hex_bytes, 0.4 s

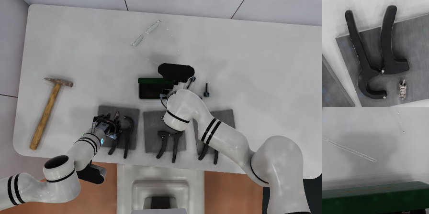R 51 835 107, 3 96 27, 99 0 -11, 23. L -164 786 10, 13 91 38, -94 0 33, 22. Camera 868, 0 100 6, 100 0 0

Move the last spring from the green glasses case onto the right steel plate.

7CF7FE8948008008009F5800800800800800800A0E
